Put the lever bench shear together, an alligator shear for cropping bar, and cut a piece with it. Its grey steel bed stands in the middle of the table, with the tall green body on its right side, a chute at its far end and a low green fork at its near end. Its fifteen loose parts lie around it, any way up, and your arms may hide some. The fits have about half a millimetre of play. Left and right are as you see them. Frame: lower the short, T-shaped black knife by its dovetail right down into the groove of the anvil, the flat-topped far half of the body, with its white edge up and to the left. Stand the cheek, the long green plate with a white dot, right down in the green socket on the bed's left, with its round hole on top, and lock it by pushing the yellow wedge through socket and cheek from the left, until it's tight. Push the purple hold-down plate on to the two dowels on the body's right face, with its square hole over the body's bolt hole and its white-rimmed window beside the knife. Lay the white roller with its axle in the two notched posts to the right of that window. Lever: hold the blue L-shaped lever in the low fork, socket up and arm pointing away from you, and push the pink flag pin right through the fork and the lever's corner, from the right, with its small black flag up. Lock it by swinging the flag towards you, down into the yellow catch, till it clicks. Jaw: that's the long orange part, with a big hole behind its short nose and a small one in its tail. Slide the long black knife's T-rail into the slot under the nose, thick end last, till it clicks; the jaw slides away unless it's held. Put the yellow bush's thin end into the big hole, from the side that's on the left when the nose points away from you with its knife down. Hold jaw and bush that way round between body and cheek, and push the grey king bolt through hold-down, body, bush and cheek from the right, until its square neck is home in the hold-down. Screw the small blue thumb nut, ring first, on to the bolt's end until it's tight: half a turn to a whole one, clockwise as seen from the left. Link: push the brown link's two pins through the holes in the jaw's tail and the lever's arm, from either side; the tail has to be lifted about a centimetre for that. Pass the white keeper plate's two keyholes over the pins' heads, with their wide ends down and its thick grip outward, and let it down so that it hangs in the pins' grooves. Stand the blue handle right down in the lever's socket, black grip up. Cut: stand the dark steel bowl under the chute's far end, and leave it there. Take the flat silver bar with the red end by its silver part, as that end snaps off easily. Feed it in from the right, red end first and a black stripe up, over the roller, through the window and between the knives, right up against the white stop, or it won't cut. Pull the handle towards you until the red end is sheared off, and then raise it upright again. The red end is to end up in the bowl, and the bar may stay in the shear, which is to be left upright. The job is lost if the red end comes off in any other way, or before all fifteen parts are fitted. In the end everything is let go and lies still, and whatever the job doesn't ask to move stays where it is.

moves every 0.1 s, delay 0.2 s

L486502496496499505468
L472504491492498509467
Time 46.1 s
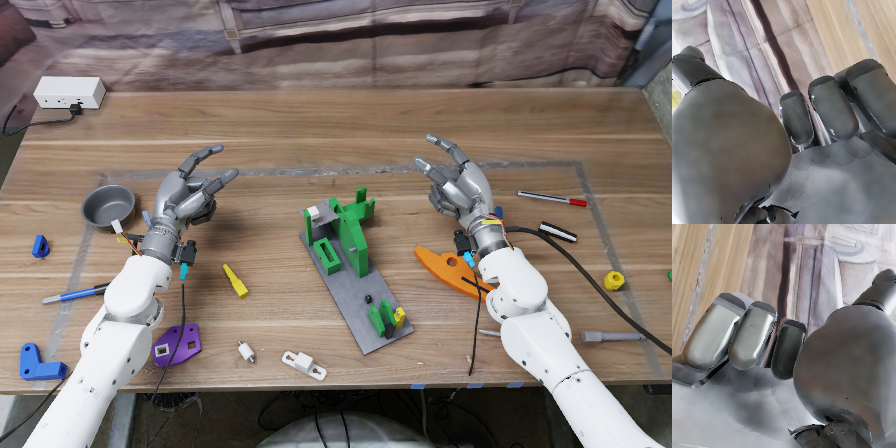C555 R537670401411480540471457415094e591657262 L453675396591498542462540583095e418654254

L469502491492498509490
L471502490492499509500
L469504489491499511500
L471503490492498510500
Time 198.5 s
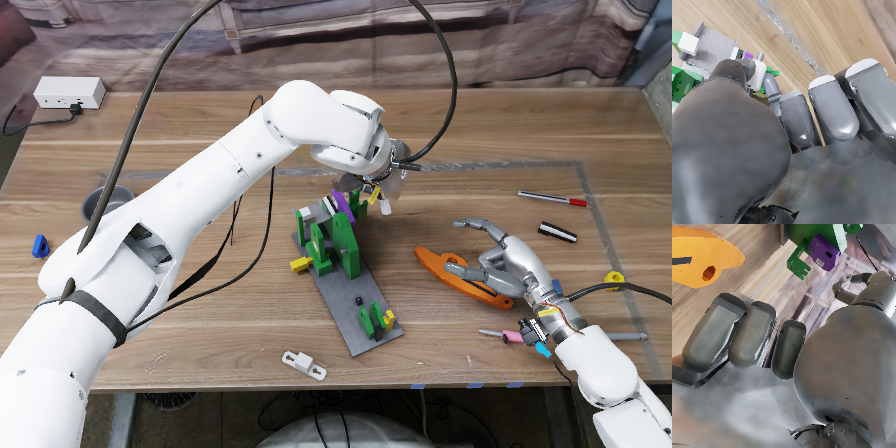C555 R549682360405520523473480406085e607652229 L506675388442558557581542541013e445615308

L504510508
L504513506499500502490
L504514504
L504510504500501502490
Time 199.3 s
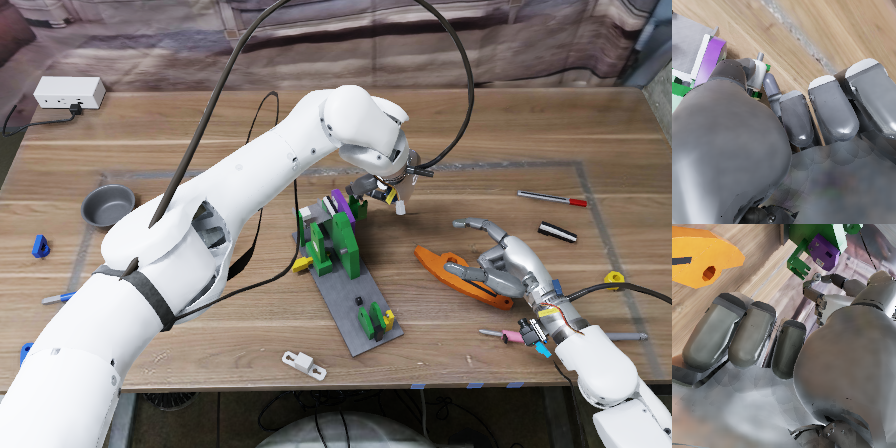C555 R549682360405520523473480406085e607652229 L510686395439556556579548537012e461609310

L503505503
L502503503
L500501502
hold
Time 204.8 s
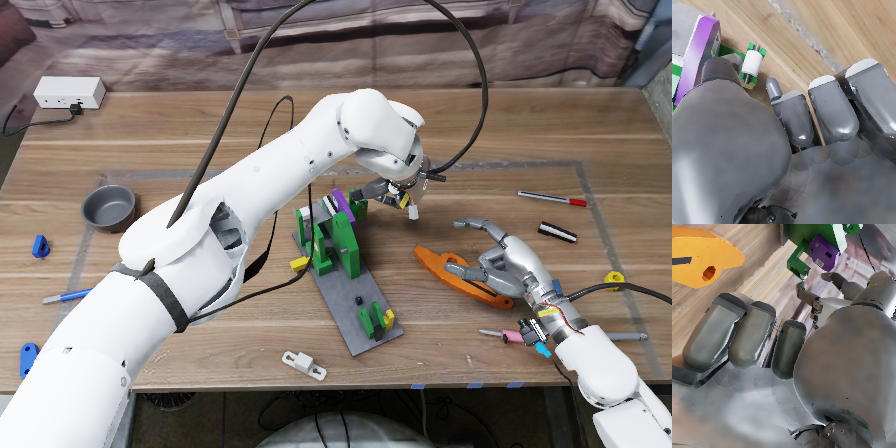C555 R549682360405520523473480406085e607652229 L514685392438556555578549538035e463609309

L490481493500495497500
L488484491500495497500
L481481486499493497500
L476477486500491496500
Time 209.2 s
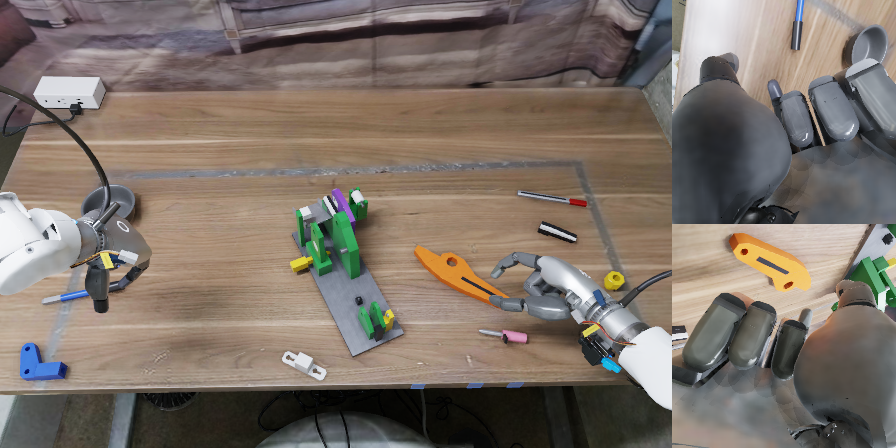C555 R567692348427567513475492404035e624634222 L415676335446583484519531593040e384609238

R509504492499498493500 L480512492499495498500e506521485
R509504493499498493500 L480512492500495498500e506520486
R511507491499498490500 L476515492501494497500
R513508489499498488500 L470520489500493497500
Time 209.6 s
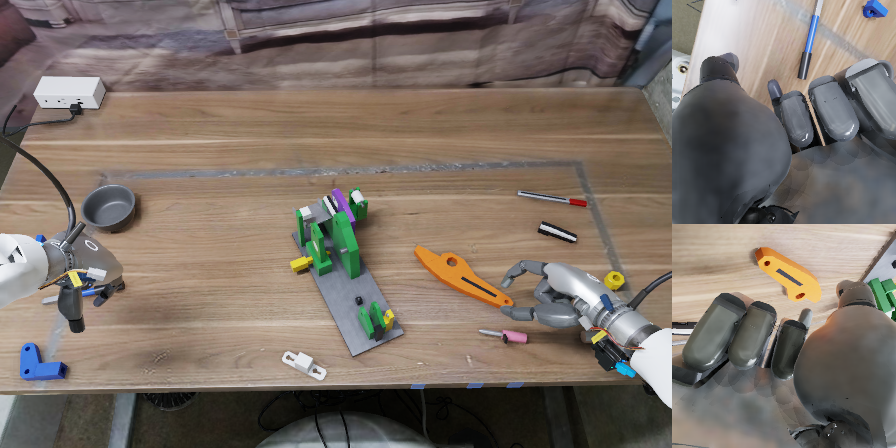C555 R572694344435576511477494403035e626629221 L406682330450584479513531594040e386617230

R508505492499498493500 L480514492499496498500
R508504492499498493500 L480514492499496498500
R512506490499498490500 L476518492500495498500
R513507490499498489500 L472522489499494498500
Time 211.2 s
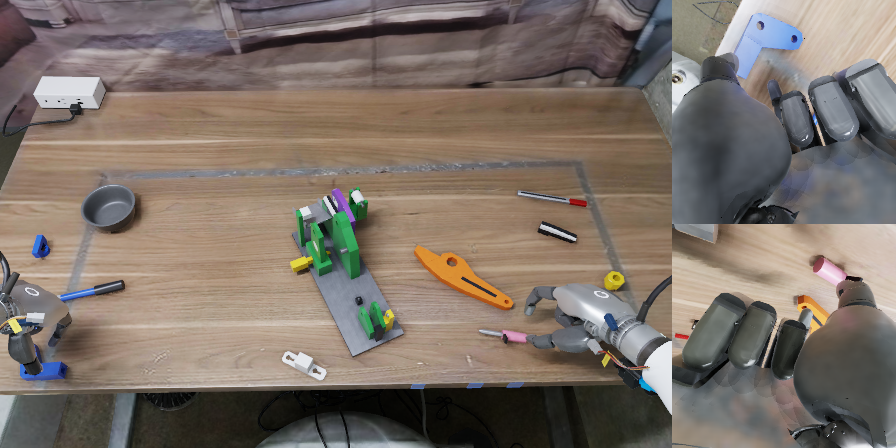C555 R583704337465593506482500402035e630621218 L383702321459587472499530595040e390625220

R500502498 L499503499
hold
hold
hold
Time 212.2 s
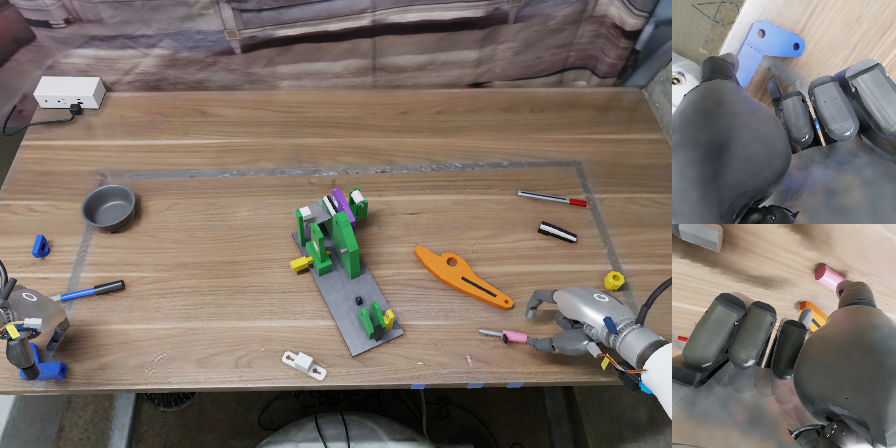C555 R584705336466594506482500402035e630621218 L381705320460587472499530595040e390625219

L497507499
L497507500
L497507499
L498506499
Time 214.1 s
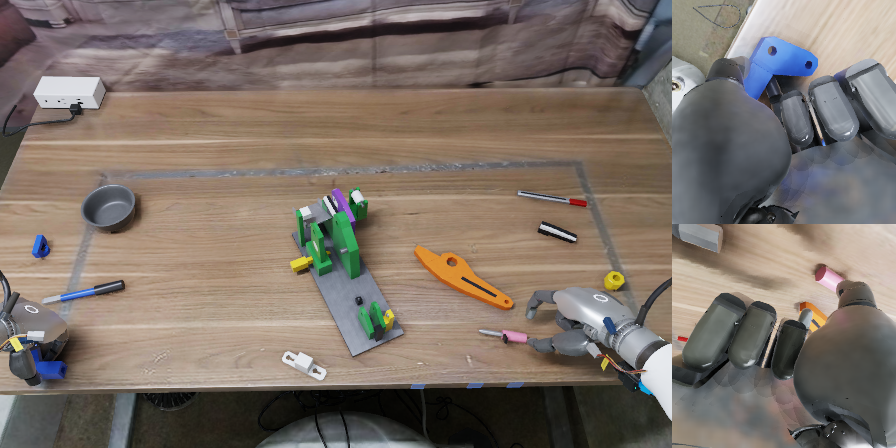C555 R584706336466594506482500402035e630621218 L379712318460587471498531595021e391627220

R497507501
R498505501
R499505502
R499506502
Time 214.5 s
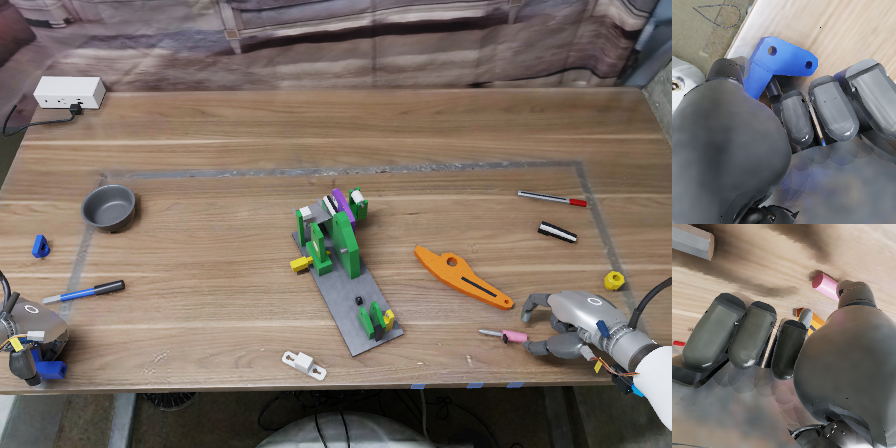C555 R583708336466594506482500402035e630622219 L379712318460587471498531595021e391627220

R498507501
R498508501
R498508501
R499505501
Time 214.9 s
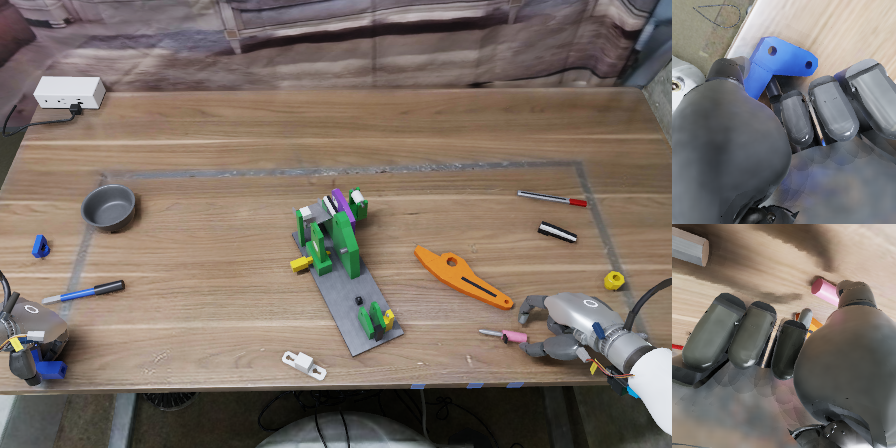C555 R582711336466594506482500402035e630623221 L379712318460587471498531595021e391627220

R499505501
R499506501
R498506501
R498504501500500500466
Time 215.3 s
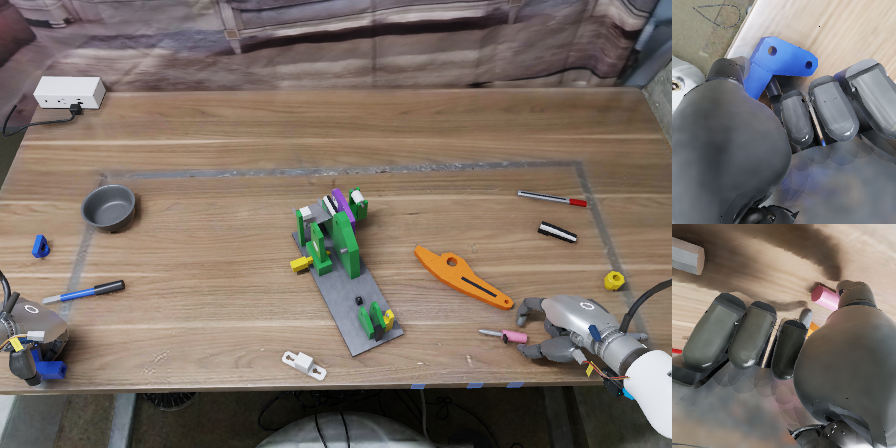C555 R582713336466594506482500402035e629624221 L379712318460587471498531595021e391627220

R498502501500500500466
R499501500500501500490
R500501500500501500490
R500501499500500500490
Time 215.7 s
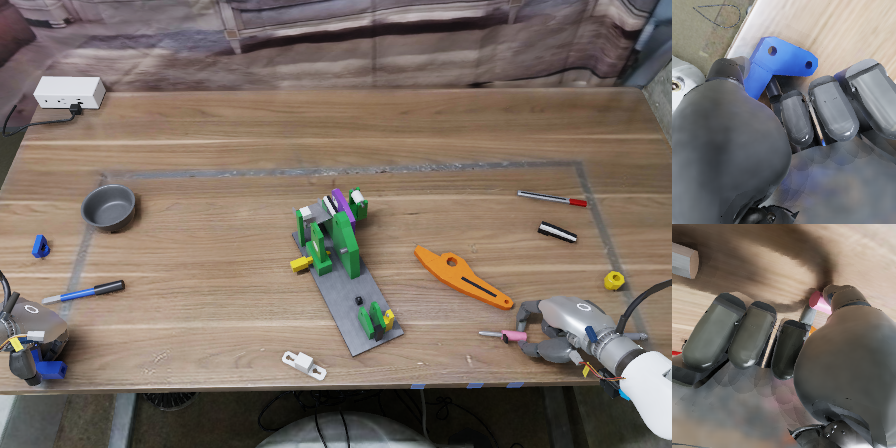C555 R581714337466594506482500402012e629625222 L379712318460587471498531595021e391627220

hold
hold
R494488503497498499490
R488475506494495499490
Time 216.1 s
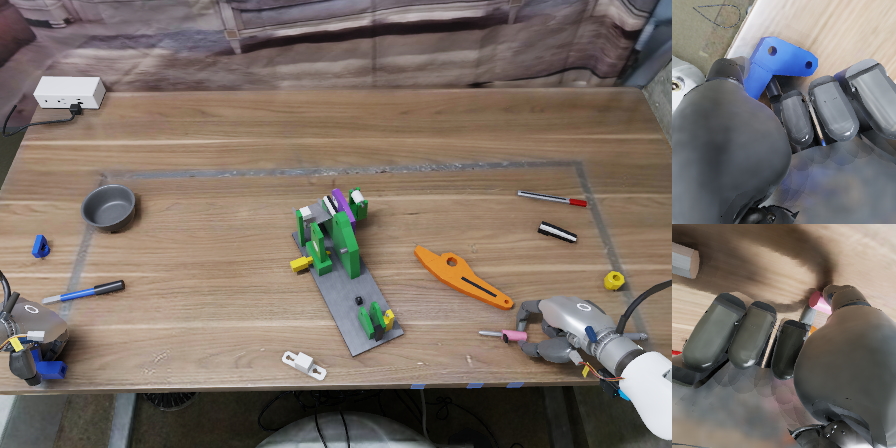C555 R581714337466594506482500402012e629625222 L379712318460587471498531595021e391627220

R488473509497495500490
R483482515495493499490
R475492516490490499490
R470491522490487498490
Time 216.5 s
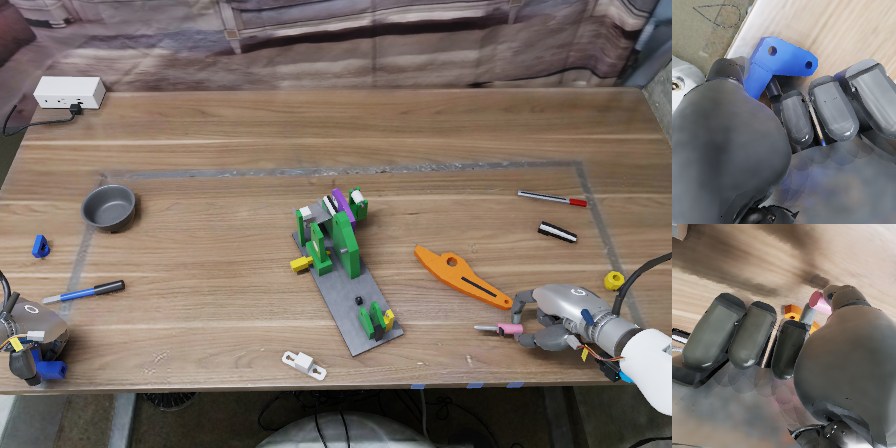C555 R577709337467594497488492401012e631622227 L379712318460587471498531595021e391627220

R470494522490487498490
R469494522489487499490e488523548
R468493522489488499490e481529548
R468491525490488499490
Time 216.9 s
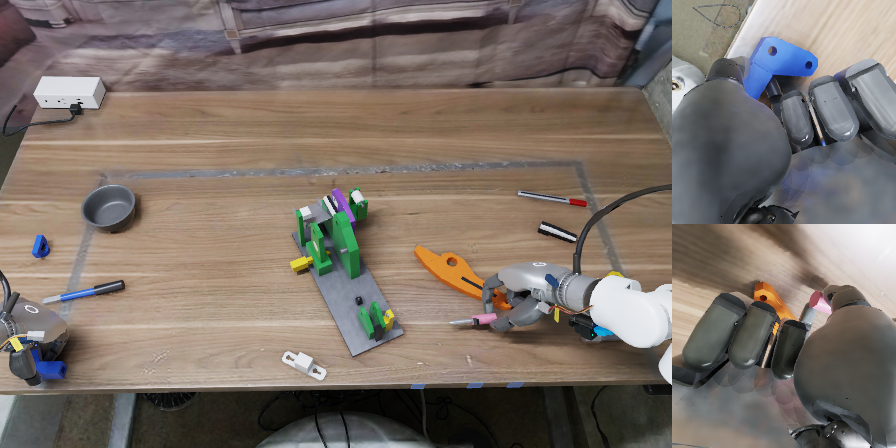C555 R566707342473593475504476403012e630623246 L379712318460587471498531595021e391627220

R469491526490488499490
R469492525490488499490
R472493522490489499490
R482494517494493499490
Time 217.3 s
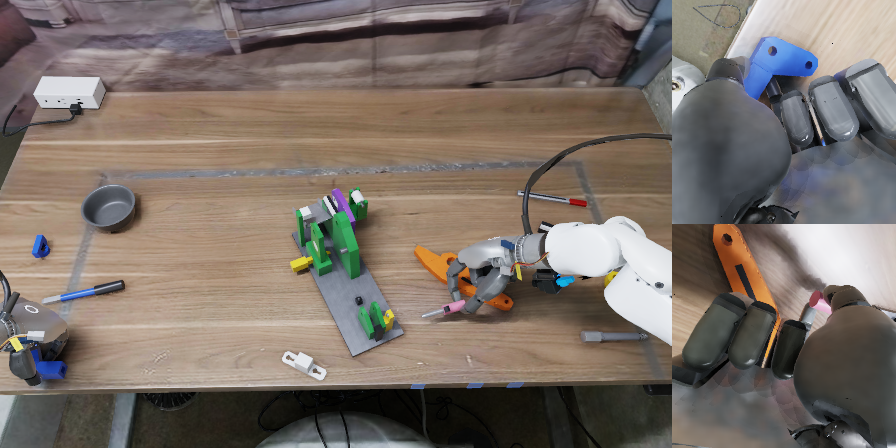C555 R553706348481587455519459411012e621633264 L379712318460587471498531595021e391627220

R487496511497496499490 L504494500500499499490
R487498505497497499490 L508488501500499498490
R486497502498497500490 L509486502501500497490
R489497503499497500490e497493513 L506487502
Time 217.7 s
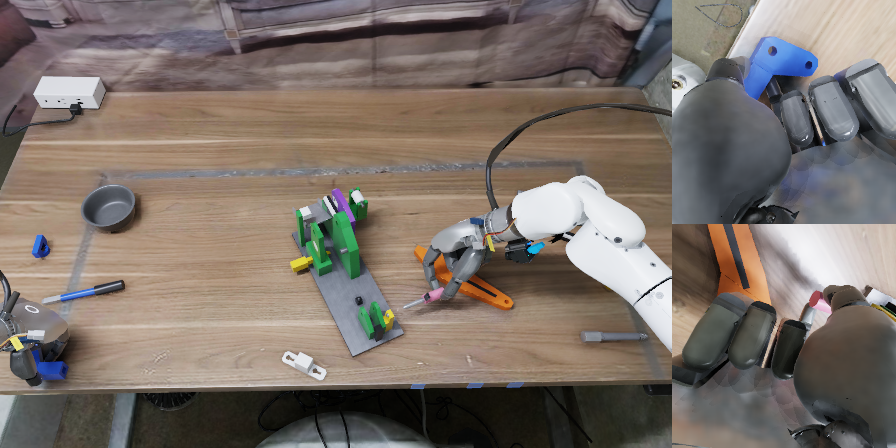C555 R546705353487584447526451417012e612635277 L380712318461587471498531595021e391627219

R492498503499498500490e499491512 L504490501501499499490
R493498503499498499490 L504492502
R494499502498499499490 L504492501501500499490
R493498502 L504492501501500498490
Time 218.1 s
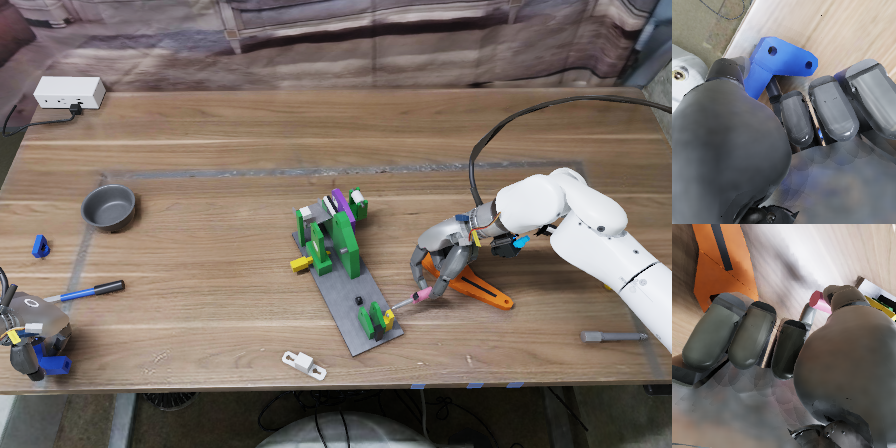C555 R541705353490582443530448420012e610634282 L383707319464589471498530595021e391626218

R494498502499499500490 L504492501
R495498502e500493508 L503494501
R497498502e502492506 L502496501
R501499502
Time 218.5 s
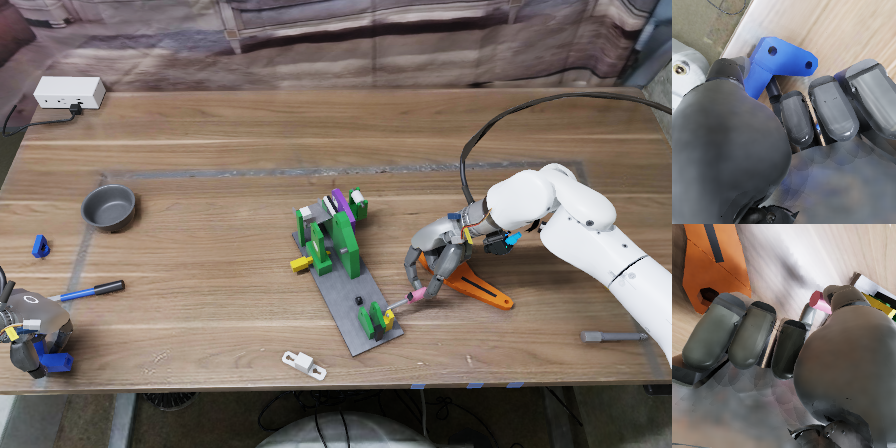C555 R538705353491581441530446421012e608634285 L385705319465589472499530596021e391626218

R499498501
R499497502
R499497502
R500498502
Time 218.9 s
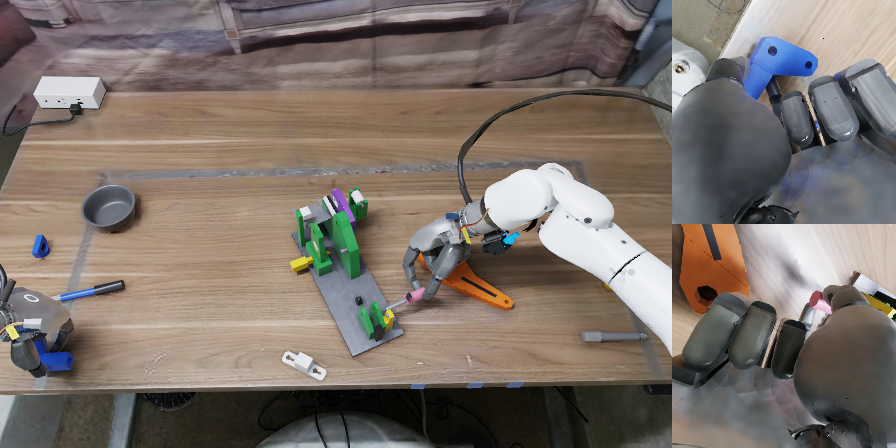C555 R538705353491580441531446422012e608632286 L385704319465590472499529596021e391626218

hold
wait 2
L500499499500499499490e497494499
L502496498501499497490e491480497
L506493499502499496490e486464499
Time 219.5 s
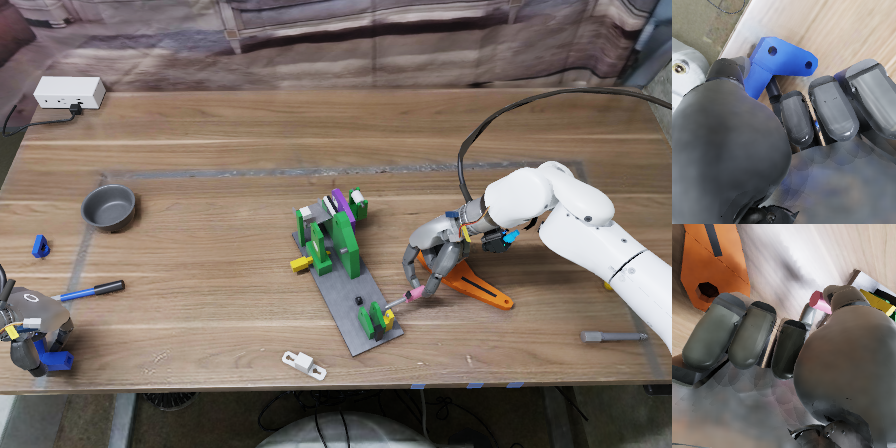C555 R538704353491581442531446421012e608632286 L385704319466590472498529596021e391625218

L514494500501499495490e484454504
L521499500500499495490e486454511
L524504501499500495490e490462515
L519506499498500497490e495476513
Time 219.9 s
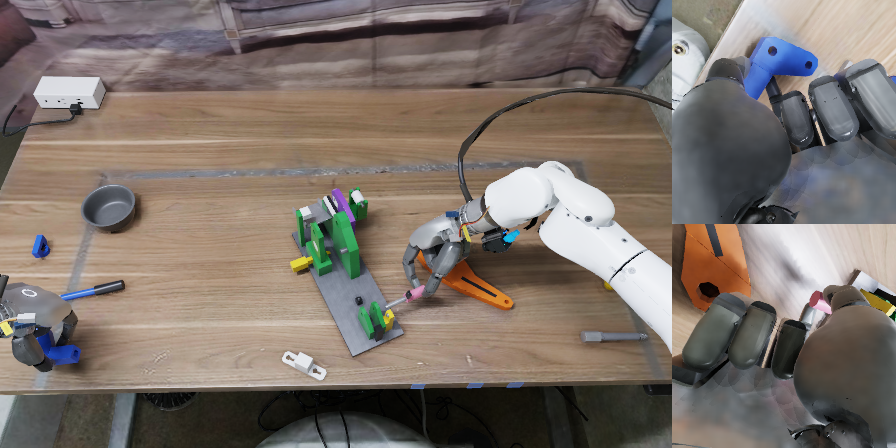C555 R538704353491581442531446421012e608632286 L390701321474593475498526597021e386613218

L508504498e498490506
L502502498
hold
hold
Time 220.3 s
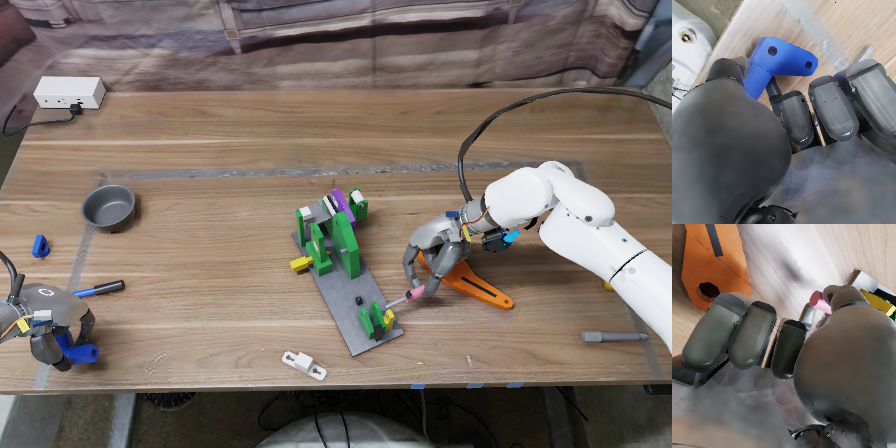C555 R538704353491581442531446421012e608632286 L396702321477594474499527596021e384604222

hold
L515498503502499495490
L530495505503498490490
L537495505503498488490
L522497504502499493490e503514495
L521497503502499494490e504518494
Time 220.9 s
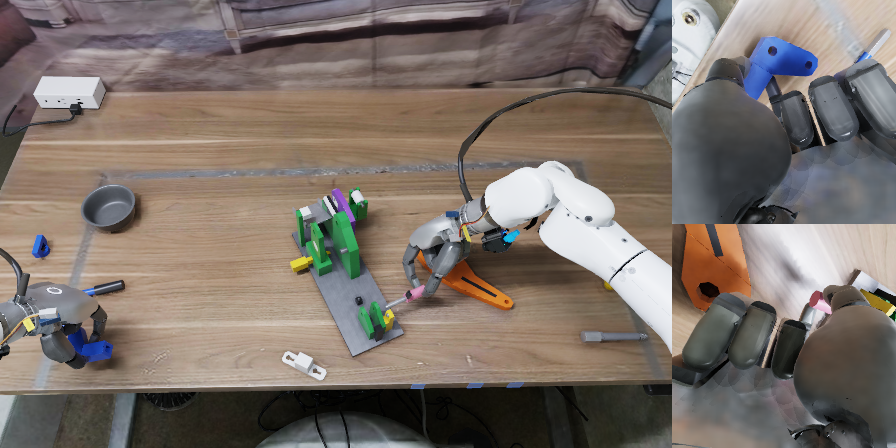C555 R538704353491581442531446421012e608632286 L403701322486596476499524597021e384605221

L531495506502497490490
L538493507503497488490
L537494506503498489490
L537495504502498489490e505517496
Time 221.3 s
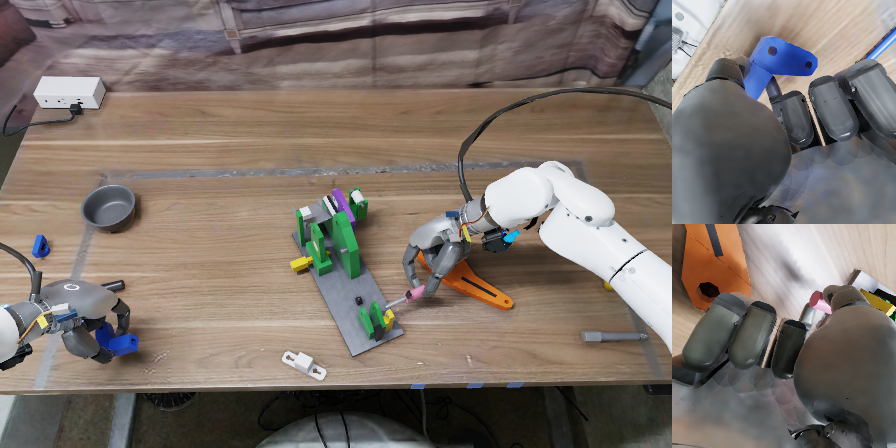C555 R538704353491581442531446421012e608632286 L414699325499598479499521598021e385610219

L537495504502497489490e506519495
L538494506503497488490
L538494506503498488490
L537495505502498489490
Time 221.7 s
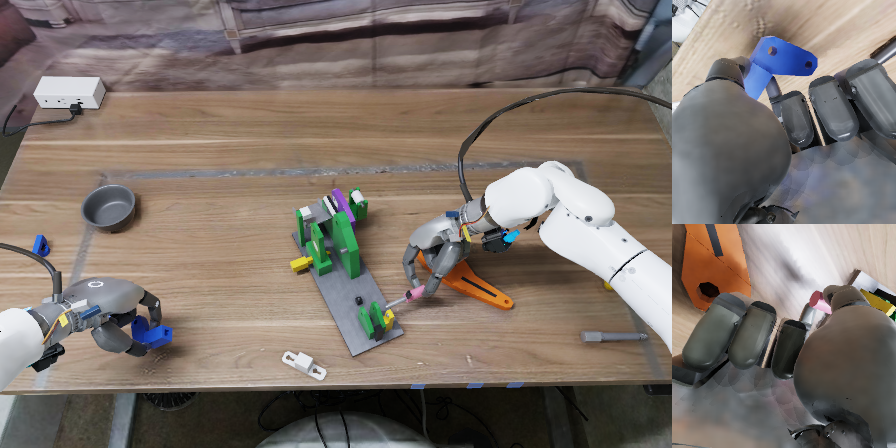C555 R538704353491581442531446421012e608632286 L426698326512598482498518598021e387615218

L537495505502497489490
L538495505503497488490
L538495504503498488490
L538495504502498489490
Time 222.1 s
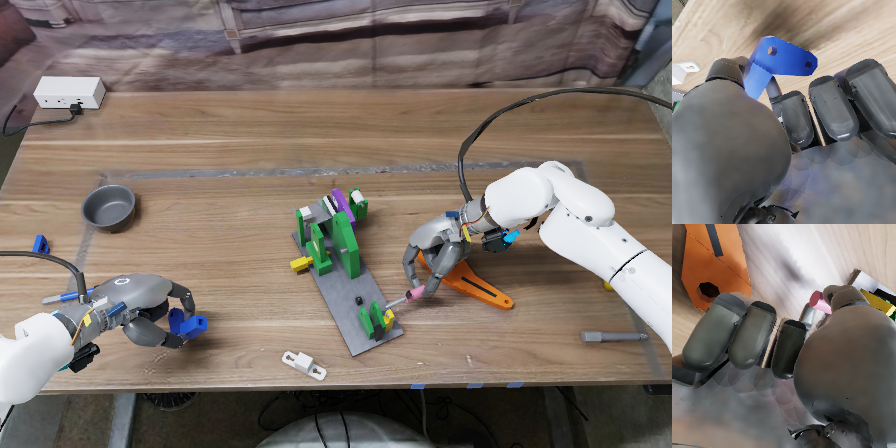C555 R538704353491581442531446421012e608632286 L443695330530595488496513599021e389621218

L538495505502497489490
L538494505502497488490
L539494504502498488490
L539494504503498488490
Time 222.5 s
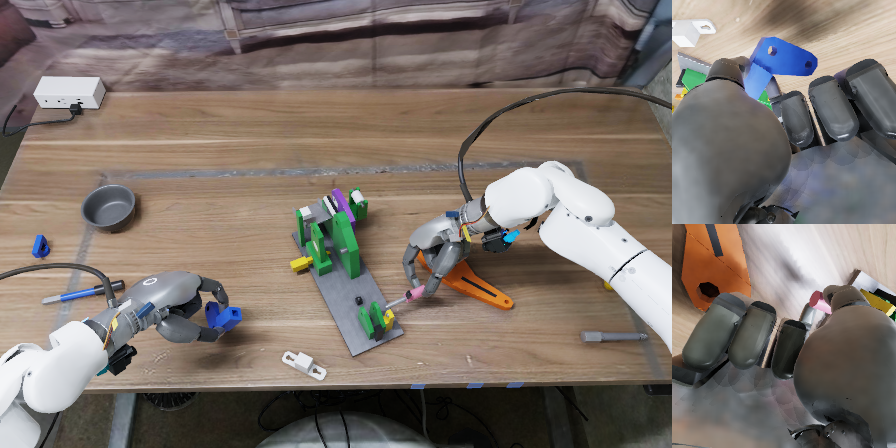C555 R538704353491581442531446421012e608632286 L457693332545589494494510599021e392627218

L539494504503498488490
L538495504502498488490
L538495505502497489490
L537495505502497489490
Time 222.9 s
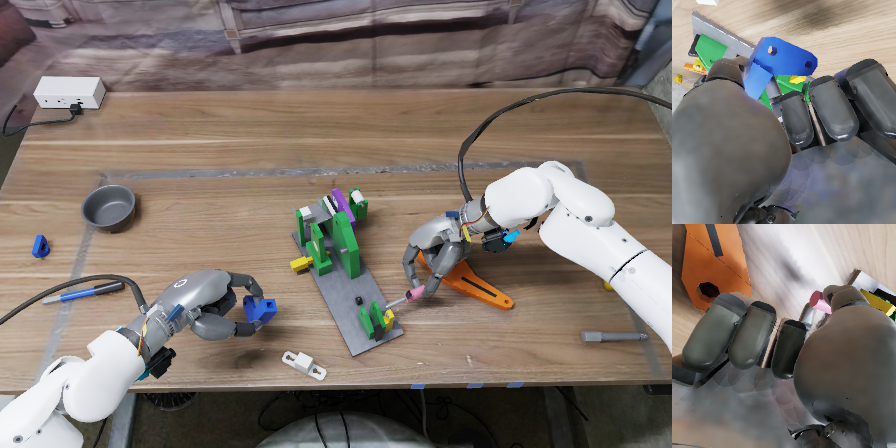C555 R538704353491581442531446421012e608632286 L472691335559581499492506599021e397636218

L539494504502498488490
L538495505502498488490
L538495505502497488490
L538495504502497488490
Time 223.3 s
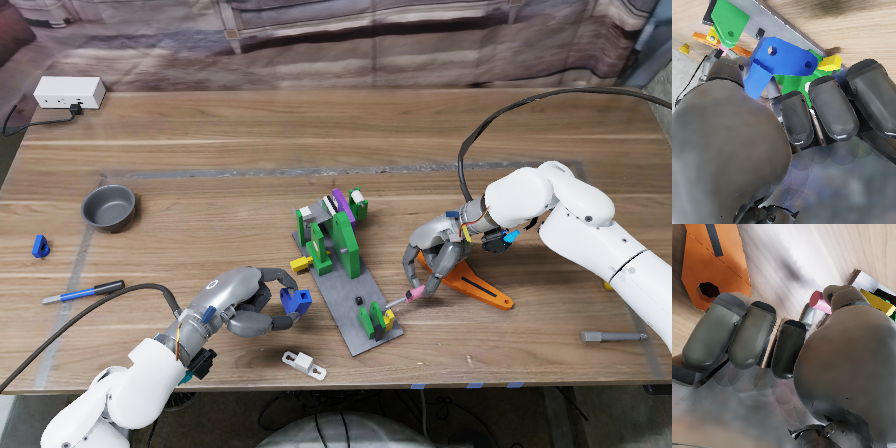C555 R538704353491581442531446421012e608632286 L486689337571571505489504599021e405645219

L538495503502498489490
L534497504502499490490
L524497503501499493490
L518502502501499495490
